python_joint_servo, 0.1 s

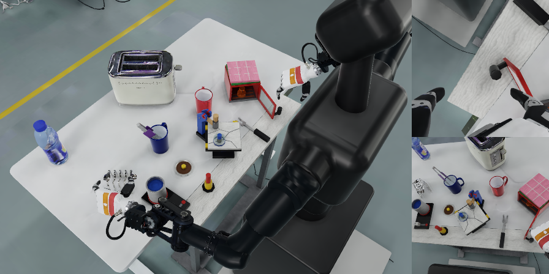R joints 49 -83 -11 125 -113 -10 -17, 248 -289 118, -4 8 -100, 84 54 1, 78, tips -15 82 203, -18 182 213, -23 117 143, -43 121 142, -62 127 142. L joints -10 20 -91 -67 88 -3 9, 499 400 125, 59 -69 -42, 76 65 0, 89, tips -1 93 182, 5 205 188, 14 135 130, 34 139 128, 53 146 127. Camera -84 644 1135, 37 -46 -81, -78 -63 0
right.servo_j([0.859, -1.447, -0.199, 2.190, -1.969, -0.177, -0.295])
right.gripper.move(0.078)
right.move_thumb(-0.015, 0.082, 0.203)
right.move_index(-0.018, 0.182, 0.213)
right.move_middle(-0.023, 0.117, 0.143)
right.move_ring(-0.043, 0.121, 0.142)
right.move_little(-0.062, 0.127, 0.142)
left.servo_j([-0.181, 0.343, -1.585, -1.167, 1.534, -0.057, 0.166])
left.gripper.move(0.089)
left.move_thumb(-0.001, 0.093, 0.182)
left.move_index(0.005, 0.205, 0.188)
left.move_middle(0.014, 0.135, 0.130)
left.move_ring(0.034, 0.139, 0.128)
left.move_little(0.053, 0.146, 0.127)

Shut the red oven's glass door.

right.servo_j([0.803, -1.340, -0.237, 2.127, -2.003, -0.235, -0.393])
right.gripper.move(0.085)
right.move_thumb(-0.015, 0.083, 0.203)
right.move_index(-0.018, 0.181, 0.213)
left.gripper.move(0.095)
left.move_thumb(-0.001, 0.094, 0.182)
left.move_index(0.005, 0.204, 0.188)
